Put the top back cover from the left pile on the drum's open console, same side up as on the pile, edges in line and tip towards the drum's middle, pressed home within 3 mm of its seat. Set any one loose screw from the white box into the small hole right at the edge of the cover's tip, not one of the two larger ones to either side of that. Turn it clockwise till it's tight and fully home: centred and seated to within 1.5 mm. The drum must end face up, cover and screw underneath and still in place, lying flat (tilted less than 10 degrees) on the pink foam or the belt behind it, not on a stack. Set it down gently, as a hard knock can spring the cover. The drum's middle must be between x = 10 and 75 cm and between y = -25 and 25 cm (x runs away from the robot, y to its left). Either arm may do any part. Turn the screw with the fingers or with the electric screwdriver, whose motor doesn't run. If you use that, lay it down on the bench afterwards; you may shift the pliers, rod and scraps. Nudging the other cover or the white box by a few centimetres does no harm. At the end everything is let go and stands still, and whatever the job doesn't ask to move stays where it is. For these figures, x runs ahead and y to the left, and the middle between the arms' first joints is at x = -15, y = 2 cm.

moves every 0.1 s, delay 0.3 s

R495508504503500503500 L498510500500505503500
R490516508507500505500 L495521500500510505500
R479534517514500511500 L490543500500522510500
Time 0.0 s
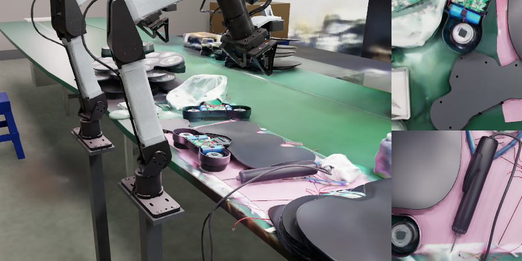C520 R539552502537590524551502414098 L473554617542587525549502413098

R470542526522501513500 L487557500501531513500
R465547533529501515500 L485564500502539514500
R465547538533502516500 L486565499503545513500
R470540539532502515500 L486565500503548513500
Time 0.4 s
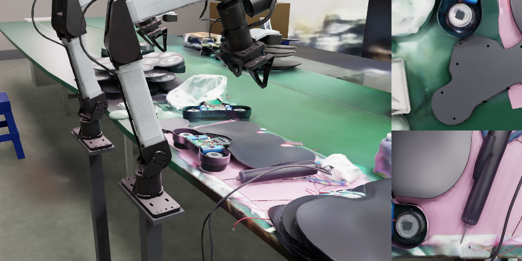C520 R535562503528592527550511414098 L471565617535592518540503408098

R476534537531502513500 L487567502503549514500
R485519532526502508500 L487570504502548515500
R490510526522501505500 L485573506502547516500
R497497520516500501500 L485564508503540514500
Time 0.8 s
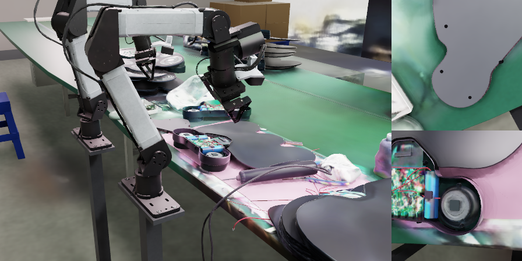C520 R522583511510587548542540419098 L464589616522598504501504400098

R499492514512500500500 L486553509504534512500
R500490511509500499500 L491540509504525508500
R498492508507500500500 L493533507504518506500
R497493507506499500500 L495528504502511504500
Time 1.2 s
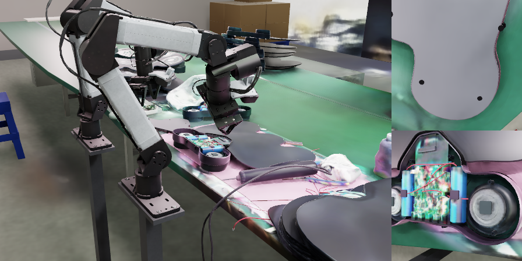C520 R519589516505580560537554425098 L460612615507600496459499409098

R496494505505499501500 L496525503501507503500
R497495504504499501500 L496516501500504503500
R497497503 L496509500500503503500
R498498502 L495504498500502503500
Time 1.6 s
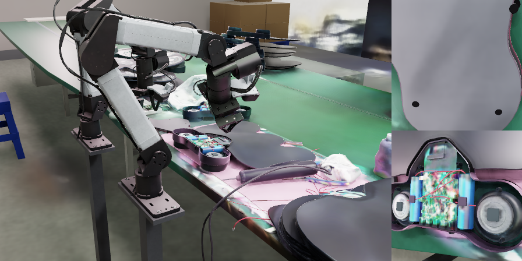C520 R520588517506577563538557427098 L458622617503600498445500416098

L494503497499502503500
L493503495498502503500
L492502495498502504500
L493502495498501503500
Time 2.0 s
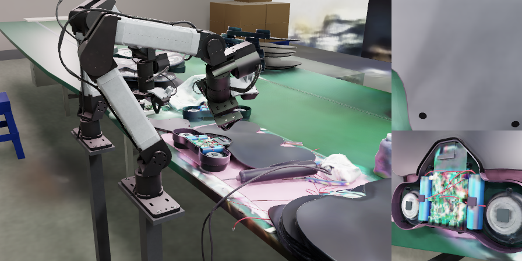C520 R519587518505575566538559429098 L459625619503600500444502417098

L494502495498501503500
L495501495497500503500
L496501495498500502500
L497500496
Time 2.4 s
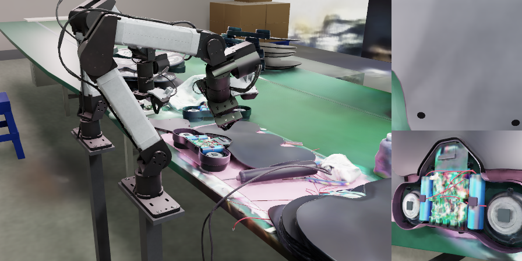C520 R519587518505575566538560429098 L459625619502600500443501418098

L499500498
hold
hold
hold
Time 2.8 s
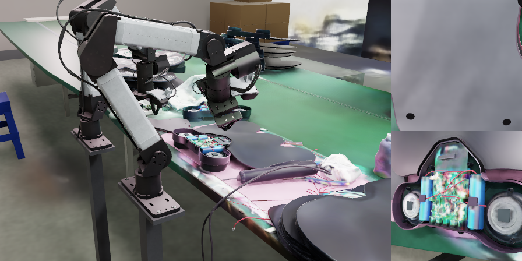C520 R519587518505575566538560429098 L458626618501600499442499418098

hold
L500502498
L501504497
L502504497
L504504499
L505504502
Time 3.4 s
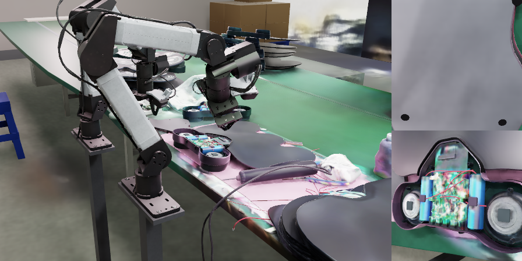C520 R519587518505575566538560429098 L457626617499600497442498418098

L506504503
L507503505502499498500
L507502506502499498500
L507502506502499498500
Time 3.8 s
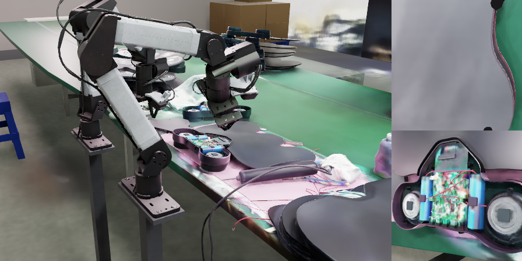C520 R519587518505575566538560429098 L456627615498600496442496419098

L507501506503499497500
L507500506503499497500
L506500505502499498500
L504500503
